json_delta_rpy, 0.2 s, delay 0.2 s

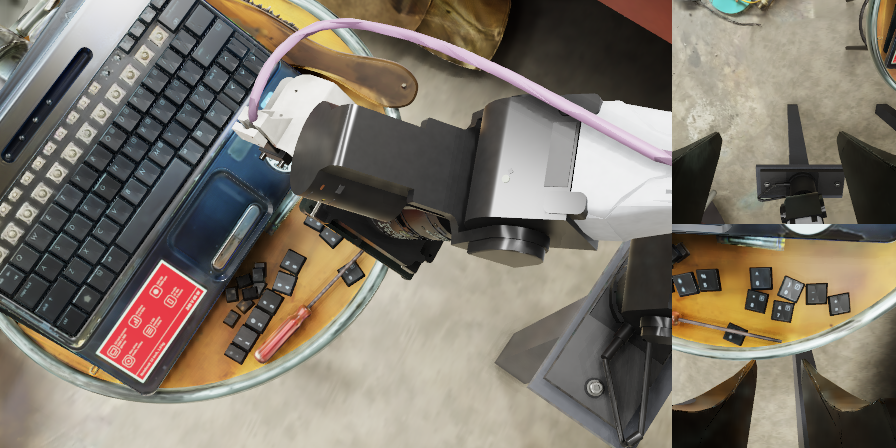R 215 -146 53, 43 5 -90, 11 -99 0, 33. L 279 279 305, 47 0 -88, 0 -100 0, 87. Camera 150 4 757, 13 -18 -98, -81 -58 0

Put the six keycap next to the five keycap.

{"right": {"position": {"x": -0.4, "y": 0.0, "z": 0.2}, "grip": 0.37}}
